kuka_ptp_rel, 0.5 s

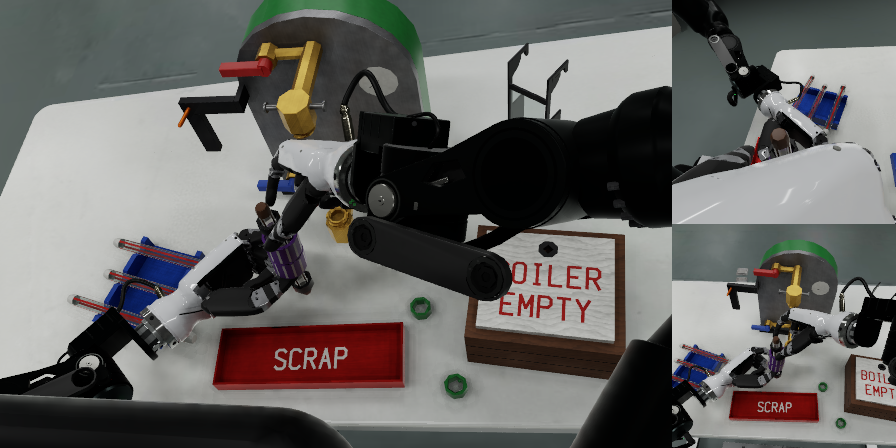R joints 100 -33 -14 114 -31 -16 -25, 345 17 203, -24 82 -51, 97 21 -12, 49, tips -42 117 190, -43 182 205, -49 122 151, -69 128 142, -89 134 133. L joints -12 22 -36 -89 58 6 -19, 343 16 114, 6 -97 23, 100 7 -1, 14, tips 37 103 197, 40 153 209, 44 111 154, 66 116 149, 87 119 142. Camera 6 -209 714, 53 25 -81, 13 -97 -22

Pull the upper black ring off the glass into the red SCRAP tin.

R: PTP_REL {A1 -0.04, A2 0.00, A3 0.03, A4 -0.14, A5 -0.05, A6 0.11, A7 0.22}
R: GRIP(7.8)
R: SET_thumb({thumb_x 0.6, thumb_y 9.4, thumb_z -2.7})
R: SET_index({index_x -2.4, index_y -10.9, index_z 0.5})
L: GRIP(0.0)
